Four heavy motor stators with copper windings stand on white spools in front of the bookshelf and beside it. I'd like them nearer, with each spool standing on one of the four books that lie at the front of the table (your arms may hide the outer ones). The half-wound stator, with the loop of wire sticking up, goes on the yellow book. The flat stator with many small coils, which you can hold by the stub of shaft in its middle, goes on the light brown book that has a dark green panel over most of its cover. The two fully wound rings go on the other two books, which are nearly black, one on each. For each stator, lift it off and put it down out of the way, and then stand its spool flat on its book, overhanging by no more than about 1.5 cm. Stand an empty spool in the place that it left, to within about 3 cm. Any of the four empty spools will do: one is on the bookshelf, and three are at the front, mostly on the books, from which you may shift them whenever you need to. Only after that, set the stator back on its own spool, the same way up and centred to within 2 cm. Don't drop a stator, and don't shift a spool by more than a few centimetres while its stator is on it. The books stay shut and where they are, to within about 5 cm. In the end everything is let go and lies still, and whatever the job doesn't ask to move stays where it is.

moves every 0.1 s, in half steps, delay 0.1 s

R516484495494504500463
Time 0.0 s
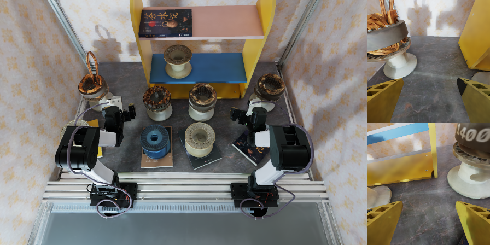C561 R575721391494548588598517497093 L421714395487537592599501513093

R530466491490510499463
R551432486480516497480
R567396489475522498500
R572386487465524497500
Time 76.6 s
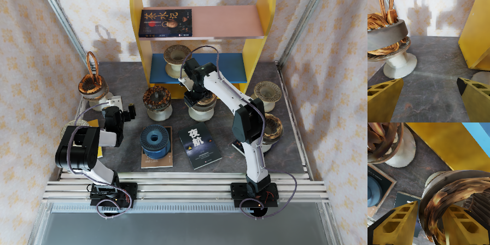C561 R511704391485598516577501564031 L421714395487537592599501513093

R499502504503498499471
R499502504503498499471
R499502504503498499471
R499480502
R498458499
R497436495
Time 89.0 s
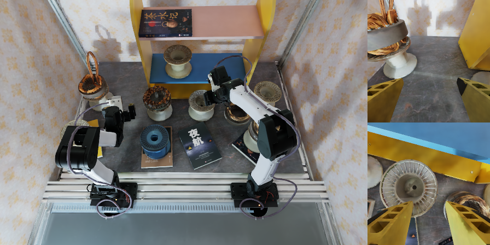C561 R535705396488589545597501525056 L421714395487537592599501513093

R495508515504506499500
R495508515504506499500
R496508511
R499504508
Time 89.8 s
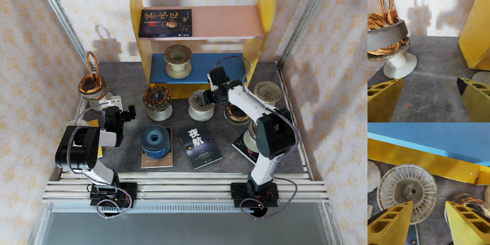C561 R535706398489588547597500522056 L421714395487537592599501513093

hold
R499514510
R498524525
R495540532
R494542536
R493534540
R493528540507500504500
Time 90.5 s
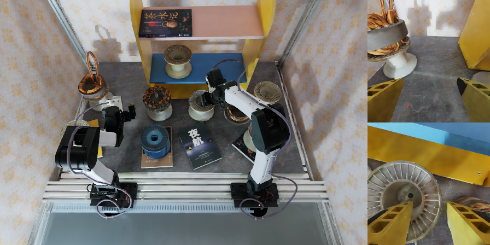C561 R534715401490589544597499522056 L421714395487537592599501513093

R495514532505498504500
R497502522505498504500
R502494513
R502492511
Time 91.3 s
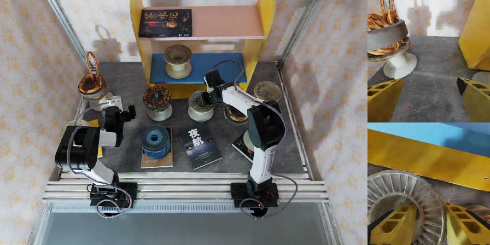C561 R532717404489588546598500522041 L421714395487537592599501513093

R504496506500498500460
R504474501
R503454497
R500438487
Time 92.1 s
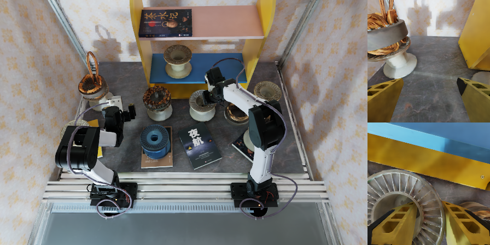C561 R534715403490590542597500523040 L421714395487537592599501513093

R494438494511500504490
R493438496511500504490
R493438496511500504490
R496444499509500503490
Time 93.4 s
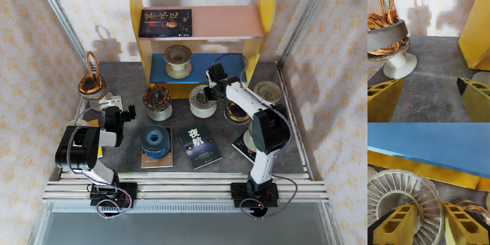C561 R534706403489587547598500522038 L421714395487537592599501513093

R501508498
R501508498
R501508498
R498494487498498499490
R493480477498496499490
R486458453500490500490
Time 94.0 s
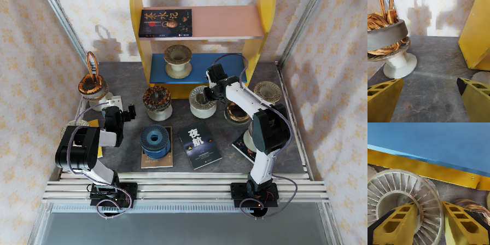C561 R533707402489588547597500522038 L421714395487537592599501513093

R485440432500486500490
R485440413500480500490
R487450407500478500490
R492474417496478499490
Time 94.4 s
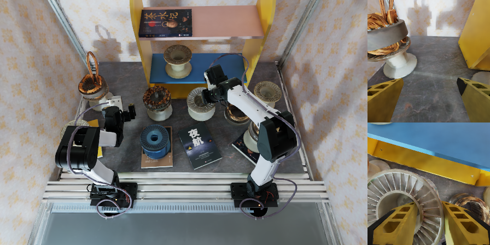C561 R530697392485586548596501529038 L421714395487537592599501513093

R490494416494474498490
R489506414494472498490
R485508408494468498490
R482506405496466501490
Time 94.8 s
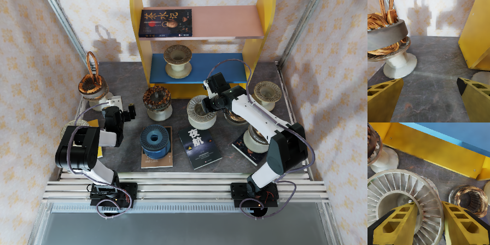C561 R530698378483588545592499538038 L421714395487537592599501513093

R479506406497464501490
R483510420497468501490
R481516432497470503490
R483522446499474504490
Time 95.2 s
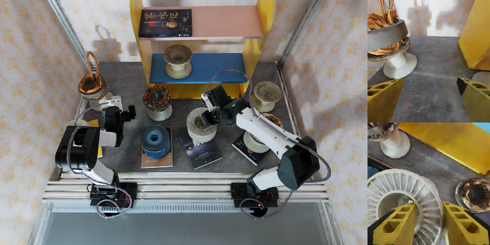C561 R528699366478588542587498550038 L421714395487537592599501513093

R484520459499478504490
R483520475500482506490
R479514493504486508490
R480518497503486510490
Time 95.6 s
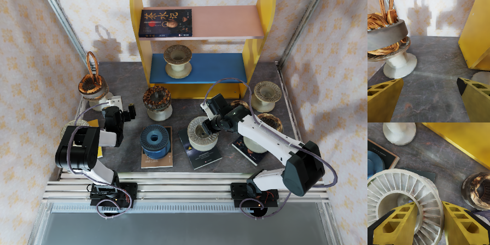C561 R529704360477589539584498555038 L421714395487537592599501513093

R479510499503488510490
R478506503505488510490
R479502506505490510490
R480506504506490508490
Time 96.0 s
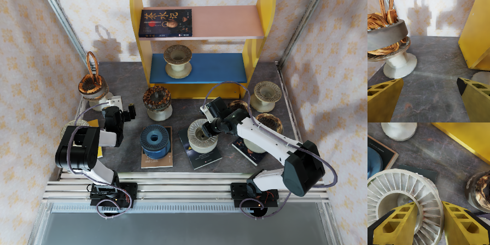C561 R528707359476589538583498556038 L421714395487537592599501513093

R480508502504490508490
R482510502504490508490
R482504504504492508490
R482500504504492508490
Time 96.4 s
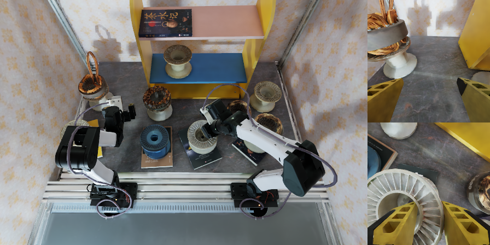C561 R528710359476589539583498556038 L421714395487537592599501513093

R482496504502492507490
R484498503502492507490
R484498503502492507490
R484498503502492507490
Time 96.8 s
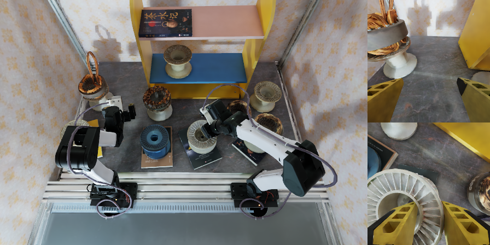C561 R528710359475588539582498556038 L421714395487537592599501513093

R487498502501492504490
R491498501501494504490
R494500500
hold
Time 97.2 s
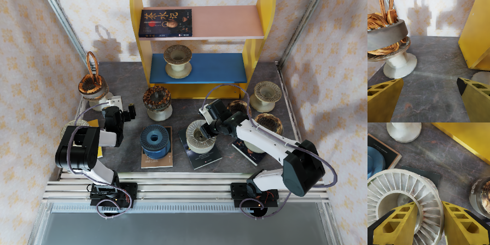C561 R526709359471587539581500559038 L421714395487537592599501513093

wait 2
R504502499
hold
R502510501
R501520498
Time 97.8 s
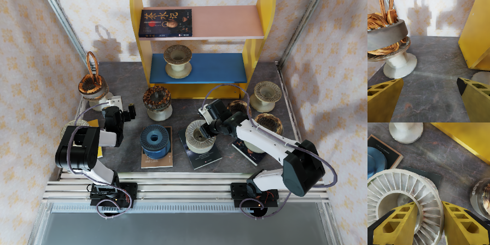C561 R526709359471587539580500560038 L421714395487537592599501513093

R500518500498500499522
R500514500499500497522
R502514501499502497519
R505512497
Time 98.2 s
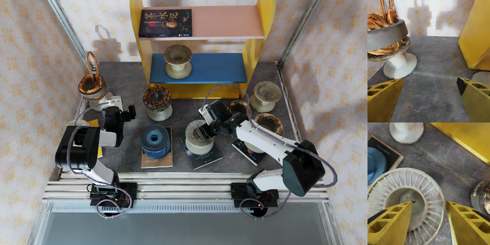C561 R525710360469586540580501560058 L421714395487537592599501513093

R508514496495502496500
R508516494495502496500
R512492489495502496500
R515468482
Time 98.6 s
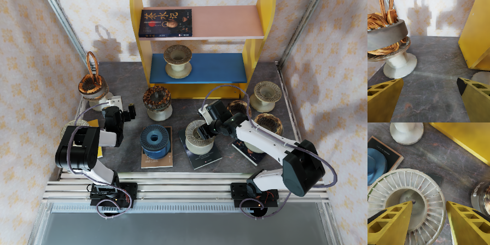C561 R525710360469586540580501560058 L421714395487537592599501513093

R525436470501502498500
R530404462505502504500
R526388462512500508500
R519394462512498508500
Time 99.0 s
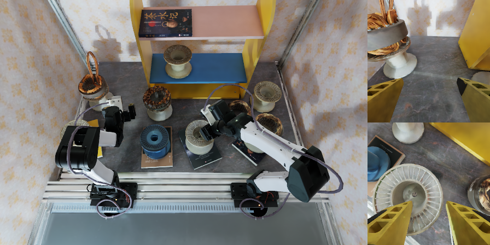C561 R528701356468585542580501560058 L421714395487537592599501513093

R489420463501488498500
R462436464492480493500
R437458474489476488509
R428484482486478485509
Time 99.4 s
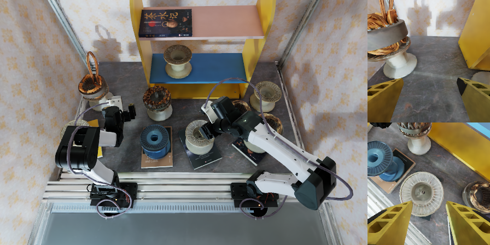C561 R522690352463583540574501567062 L421714395487537592599501513093

R437500487484482484505
R437504493487484483500
R435502499490486486500
R426504500490486486500
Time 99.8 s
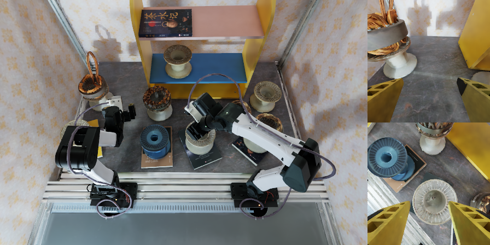C561 R509692352465589530566501575066 L421714395487537592599501513093

R449502500493490489500
R451504502493492489500
R447506501494492487500
R427510505494488487500
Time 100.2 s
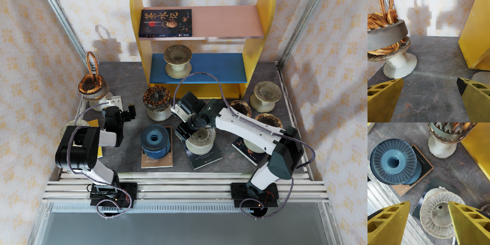C561 R498695353467591525561501579066 L421714395487537592599501513093

R448510499494492487500
R453514501494494487500
R455510502495494490500
R446510505497494490500
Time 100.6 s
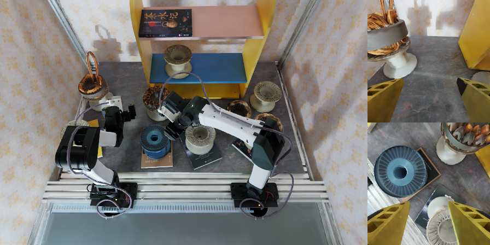C561 R487698354468593521557501582066 L421714395487537592599501513093

R451514500495494490500
R473508497495496490500
R484506497497498490500
R489506496497498490500
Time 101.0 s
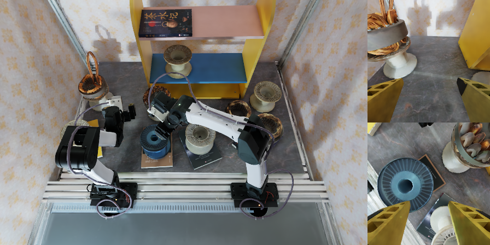C561 R479701355469593519554501584066 L421714395487537592599501513093

R484508497498498493500
R484510497498498493500
R488508498498498493500
R485504499498498493500
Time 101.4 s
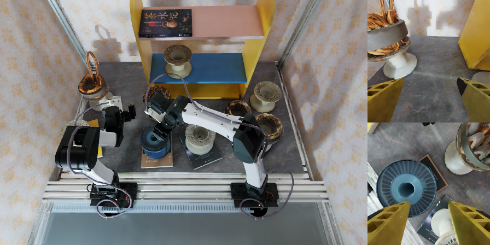C561 R477703355470594517553501585066 L421714395487537592599501513093

R485502499500498494500
R488504498498498493500
R493506496498498493500
R499502497498500493500
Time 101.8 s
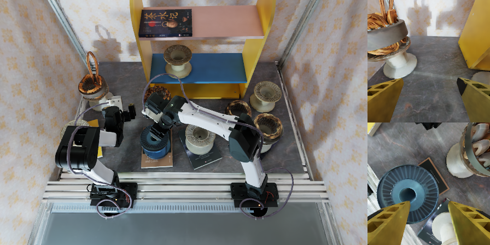C561 R474704356470594517553501585066 L421714395487537592599501513093

R504500495498500493500
R504496495498500493500
R504496495498500493500
R504498495498500493500
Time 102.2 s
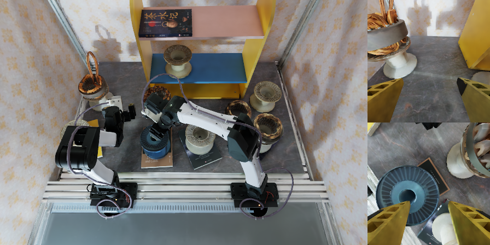C561 R473704356470594517553501585066 L421714395487537592599501513093

R506500496500500494500
R508504496
R507502498
hold
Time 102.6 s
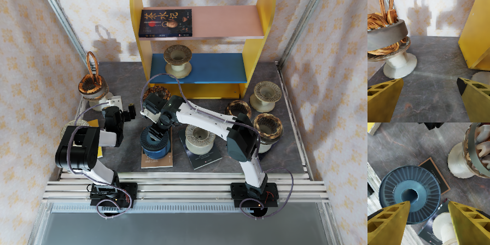C561 R473704355471594516552501585066 L421714395487537592599501513093

hold
R499500504
R499500504
hold
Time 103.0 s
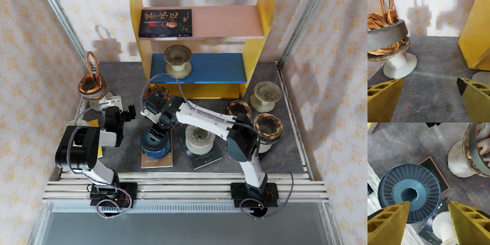C561 R474704355472595516552501585066 L421714395487537592599501513093

hold
hold
R495504503
R490508503
R488512504
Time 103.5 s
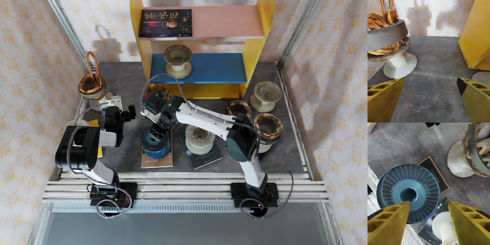C561 R473704355472595517552500585066 L421714395487537592599501513093

R488514504
R490514505
R489512507
R489510507
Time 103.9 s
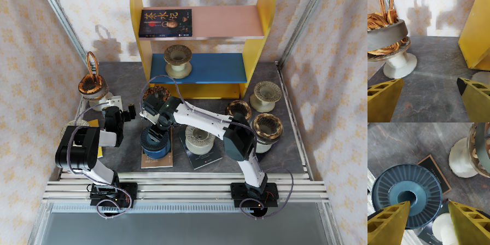C561 R473707355474595516552500585066 L421714395487537592599501513093

R489506507
R489502507
R489502507
R489502507
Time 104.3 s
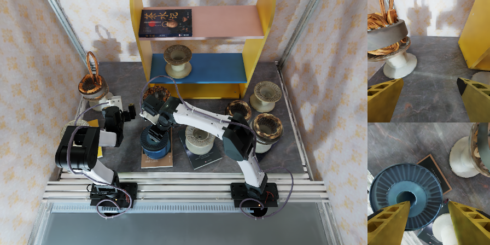C561 R473707355474595516552500585066 L421714395487537592599501513093

R492502506
R494504504
R499506502
R503506499
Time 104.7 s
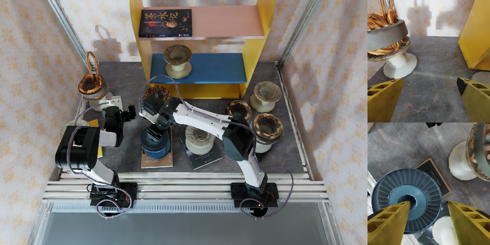C561 R471707356472594517552500585066 L421714395487537592599501513093

R505506497
R505506497
R505506497
R503504497
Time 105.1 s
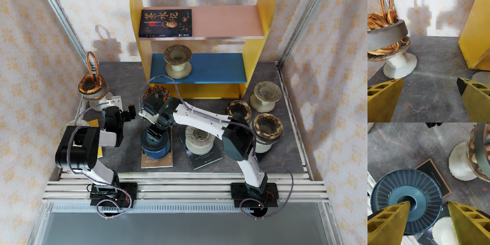C561 R471707356472594517552500585066 L421714395487537592599501513093

R503502499
hold
R500504500
R497510501
R497516503
R494520504
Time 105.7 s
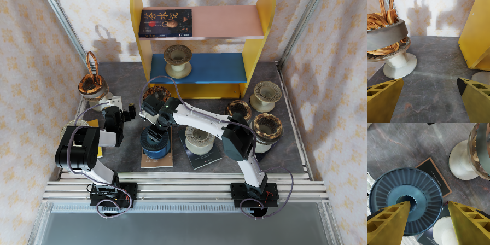C561 R471709356473595517552500585066 L421714395487537592599501513093

R495514503
R495508503
R497502503
hold
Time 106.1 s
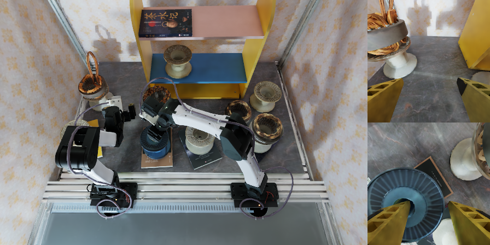C561 R471710357473595517552500585066 L421714395487537592599501513093

R497502501499500502460
R497502501499500502460
R499504502500500500460
R499502502498500499460
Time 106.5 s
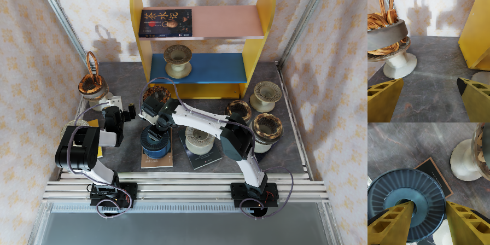C561 R471710356472595517552500585054 L421714395487537592599501513093

R499502502500500500460
R500482500
R500464500
R500446500
R502430501
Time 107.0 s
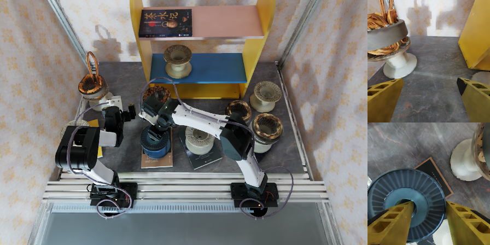C561 R470710357473595516552500585054 L421714395487537592599501513093

R503434499
R508450496
R510468495
R510470495
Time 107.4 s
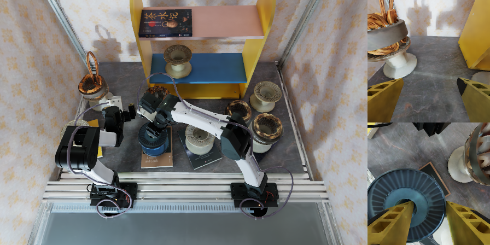C561 R470705357473595516552500585054 L421714395487537592599501513093

R507470498
R504468499
R502470501
R500476500
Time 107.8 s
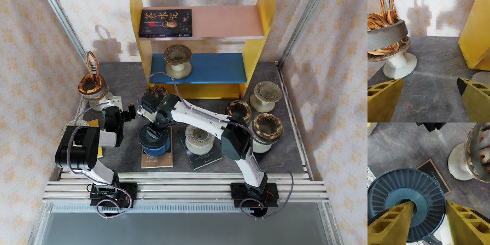C561 R470704357473595516552500585054 L421714395487537592599501513093

R501484498
R503488499
R500488500
R500488500
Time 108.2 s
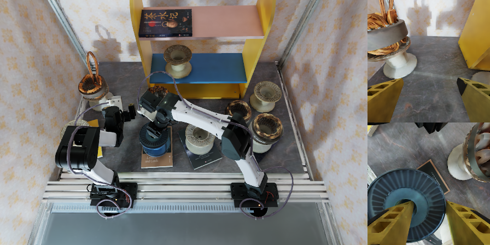C561 R471703356474595516552500585054 L421714395487537592599501513093

R497488501
R499488502
R499488502
R500490500
R498490499
R500490500
R499492502
R499496502
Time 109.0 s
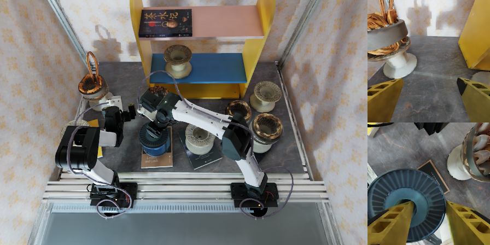C561 R471702356473595516552501585054 L421714395487537592599501513093

hold
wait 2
R504484508
R510466514499504502490
R525436525501508503490
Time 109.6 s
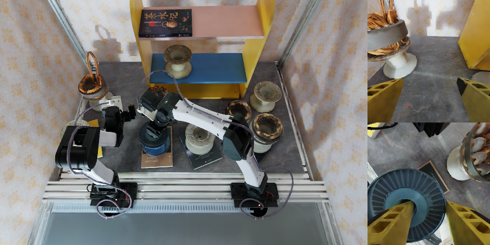C561 R470699357471594517552501585054 L421714395487537592599501513093

R540422531500510500490
R570414543499518497490
R590414547497520497490
R598440542496522494490
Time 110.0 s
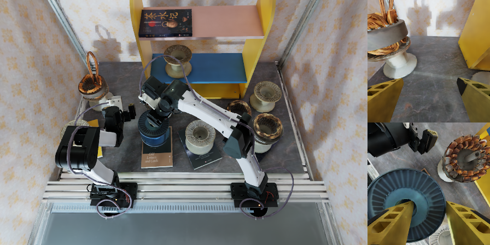C561 R475683365468592523559501581054 L421714395487537592599501513093

R598458535494522492490
R592470529494520494490
R561484519494512494490
R559486526495514496490
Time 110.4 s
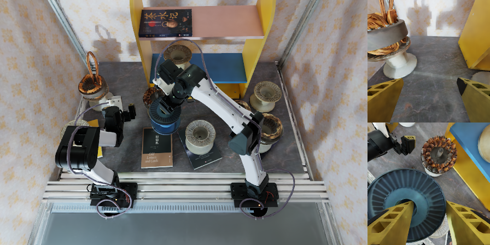C561 R489676372472592525568500574054 L421714395487537592599501513093

R558484534497516497490
R569484545497520497490
R555490536495516496490
R554502540495516496490
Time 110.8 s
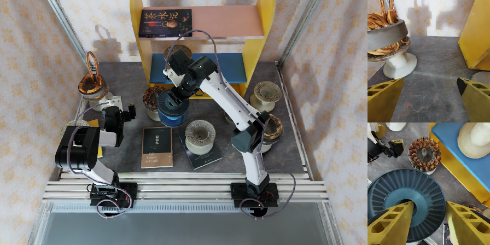C561 R498670378473592530574500567054 L421714395487537592599501513093

R553516543491518495490
R553528548490518492490
R558542558489520494490
R556568559488520492490
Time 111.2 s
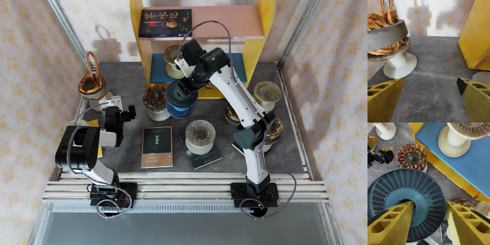C561 R508666385475591534581500559054 L421714395487537592599501513093

R542580550486516491490
R536590548487514494490
R532586549494514498490
R537590553496514499490
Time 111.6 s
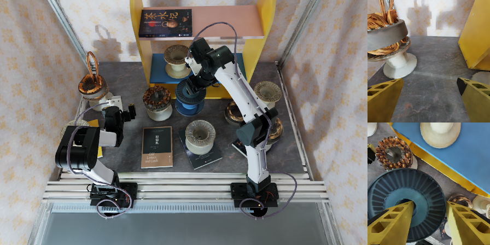C561 R516677390483594529586500552054 L421714395487537592599501513093

R526556543501510503490
R522546541507510504490
R524554536507510504490
R533574534503510503490
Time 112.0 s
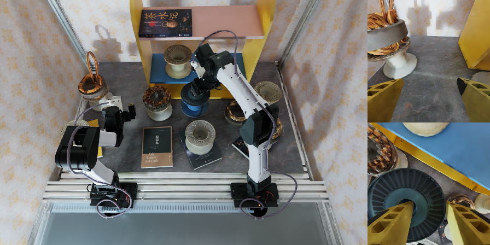C561 R522686394485595529589500546054 L421714395487537592599501513093

R527562532503510503490
R524566536503510503490
R519566532503508503490
R523570527501508503490
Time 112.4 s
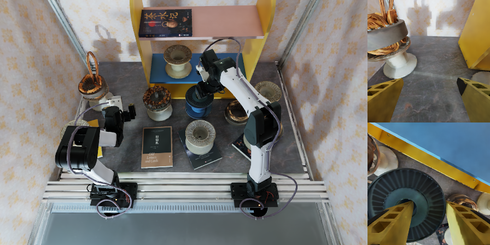C561 R527696397487595528591500542054 L421714395487537592599501513093

R518554521501506503490
R513548519
R505546516
R504550512501502503490
